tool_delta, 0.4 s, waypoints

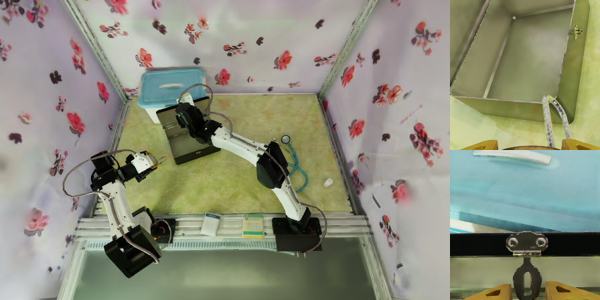R -168 706 603, -35 39 85, 92 -3 39, 14. L -291 765 394, 55 46 69, 55 43 -72, 29. Camera 950, 0 87 50, 100 0 0

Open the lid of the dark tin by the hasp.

R513502497501502502498 L500499500500500502491
